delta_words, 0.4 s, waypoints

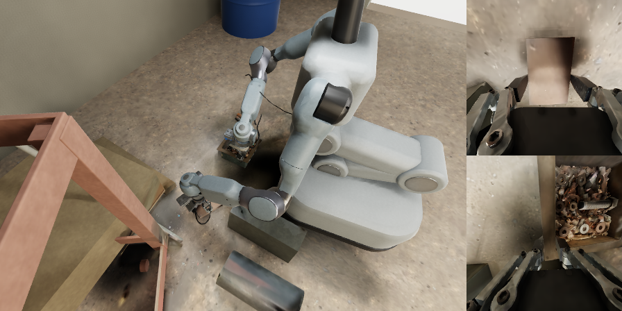R 50 1068 711, 3 99 14, 47 -14 87, 23. L -140 1137 465, 11 99 8, -63 1 78, 76. Camera 1158, 0 82 57, 100 0 0

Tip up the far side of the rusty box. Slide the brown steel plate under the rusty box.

R right 22 away 4 tipnear 1 ccw 5 close 23 L right 3 down 1 away 104 cw 17 close 41
